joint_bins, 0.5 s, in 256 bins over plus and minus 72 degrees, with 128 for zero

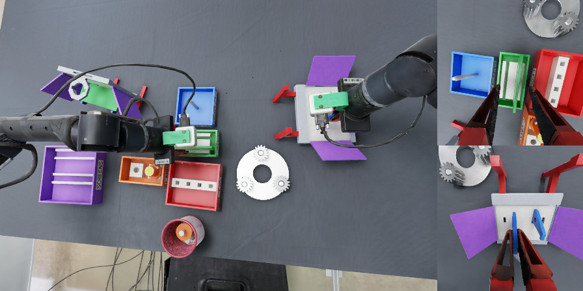R joints 28 122 -84 4 -72 -55, 438 -365 103, -4 25 -97, 100 2 -4, 6. L joints -23 160 -69 25 71 -6, 386 -5 96, 7 -33 -94, -100 -6 -6, 44. Camera 297 -210 676, 13 19 -97, 1 -98 -19

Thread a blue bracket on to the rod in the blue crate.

126 152 98 178 124 157 0 133 130 148 194 128 65 150
